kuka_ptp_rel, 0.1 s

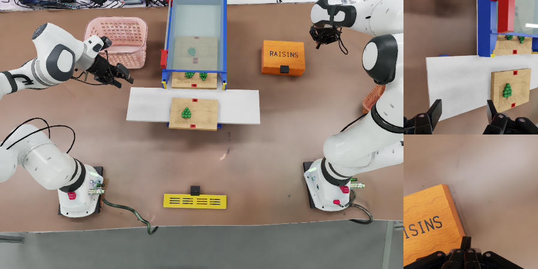R joints -2 13 0 -120 -1 131 23, 566 -537 170, -3 0 -100, -40 -92 1, 0. L joints -48 -37 26 -161 -22 137 -5, 328 300 268, -3 -53 -85, -5 -85 53, 66. Camera -304 -4 1267, 38 1 -93, -2 -100 -1

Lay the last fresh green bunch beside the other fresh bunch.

R: PTP_REL {A1 -3.68, A2 -0.40, A3 -0.27, A4 -1.47, A5 0.18, A6 1.02, A7 -3.20}
R: GRIP(0.4)
L: GRIP(65.4)
